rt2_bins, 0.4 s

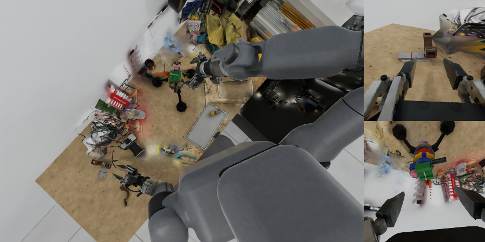R 435 -43 328, 39 37 -84, -77 64 -7, 88. L 177 474 56, 65 71 -26, 74 -68 -1, 48. Camera 172 95 1094, 11 -5 -99, -39 -92 0

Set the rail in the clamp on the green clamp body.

0 128 128 128 128 128 128 1 130 130 127 128 128 131 115
